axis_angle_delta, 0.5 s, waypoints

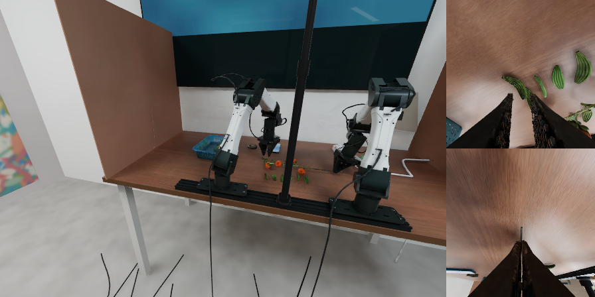R 302 -245 21, -4 31 -95, -99 -12 1, 1. L 355 92 48, -3 -1 -100, -43 -90 2, 29. Camera -597 77 459, 89 25 -38, 27 -96 0

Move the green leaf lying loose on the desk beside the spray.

right gripper: 0.0
left position: 0.2 0.4 -0.4; rotation: 0.03 -0.01 1.00 17.7; gripper: 3.0
